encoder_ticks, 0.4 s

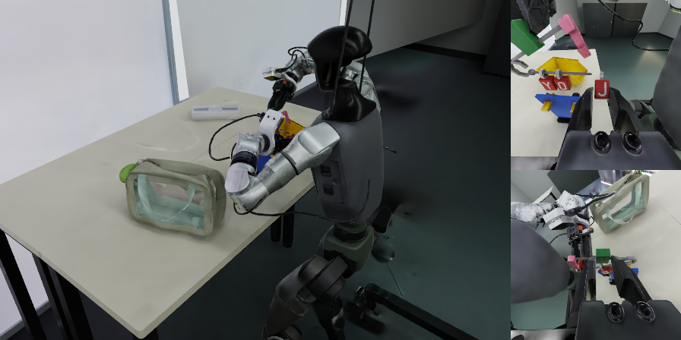R joints -81 -74 52 3 76 47 70, 256 -68 226, -14 88 -45, 91 -7 -42, 20. L joints -40 59 -32 -38 -56 29 -39, 177 -23 169, -8 -95 -31, -100 9 -1, 19. Camera -434 949 760, 51 -69 -52, -80 -60 0
1132,1203,2640,2080,2910,2584,2850,20,1598,2724,1685,1620,1412,2381,1602,19

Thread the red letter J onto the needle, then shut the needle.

1132,1203,2640,2080,2910,2584,2850,8,1573,2705,1675,1657,1426,2379,1582,7
